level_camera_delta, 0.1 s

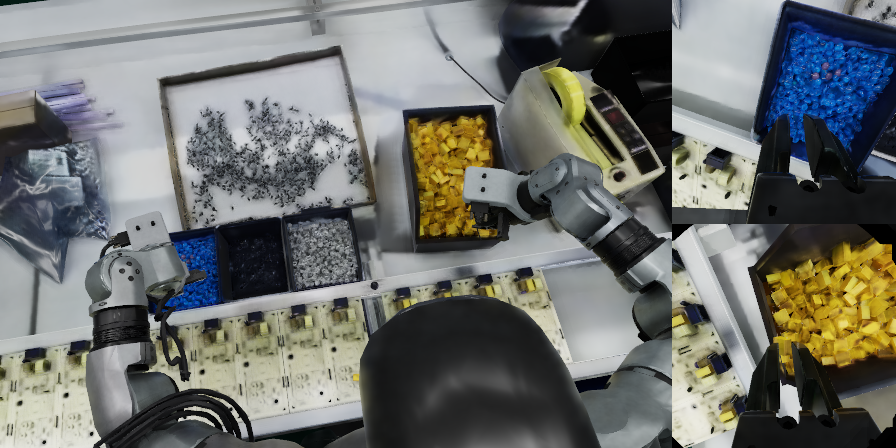R 222 680 281, -37 93 8, 21 0 98, 10. L -256 720 195, -24 96 17, 90 15 41, 13. Camera 798, 0 93 37, 100 0 0

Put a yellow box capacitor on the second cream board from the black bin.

R441498443494493532490 L499501500499499501501
